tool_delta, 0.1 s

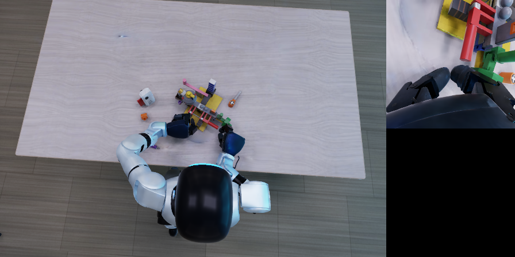R 123 964 205, -32 80 50, 26 -44 86, 0, tips -14 87 123, -12 93 121, -51 51 54. L -21 953 268, 36 52 77, 91 1 -42, 28, tips 3 64 127, 3 99 132, 43 43 56. Camera 996, 0 97 23, 100 0 0

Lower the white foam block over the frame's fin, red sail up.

R494498500500497502500t500501500i500500500m500500500 L500499500500500501507t500501500i500499500m500500500
